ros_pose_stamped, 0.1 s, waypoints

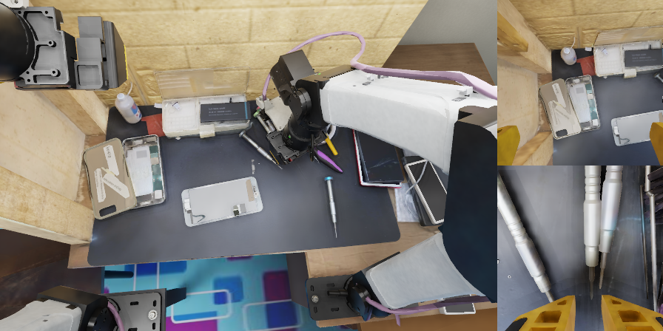R 291 -129 24, 9 6 -99, 47 -88 -1, 18. L 279 171 319, 49 0 -87, -2 -100 -1, 94. Camera 52 -4 570, 36 -7 -93, -8 -100 4
right_pose: {position: {x: 0.2915, y: -0.1290, z: 0.0236}, orientation: {x: -0.968, y: -0.244, z: -0.052, w: 0.017}}
right_gripper: {position: 0.0183}
left_pose: {position: {x: 0.2793, y: 0.1714, z: 0.3186}, orientation: {x: -0.967, y: 0.012, z: -0.255, w: 0.002}}
left_gripper: {position: 0.0943}

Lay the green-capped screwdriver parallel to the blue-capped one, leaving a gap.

right_pose: {position: {x: 0.2839, y: -0.1381, z: 0.0148}, orientation: {x: -0.970, y: -0.235, z: -0.062, w: 0.015}}
right_gripper: {position: 0.0176}
left_pose: {position: {x: 0.2793, y: 0.1715, z: 0.3186}, orientation: {x: -0.967, y: 0.012, z: -0.255, w: 0.002}}
left_gripper: {position: 0.0944}
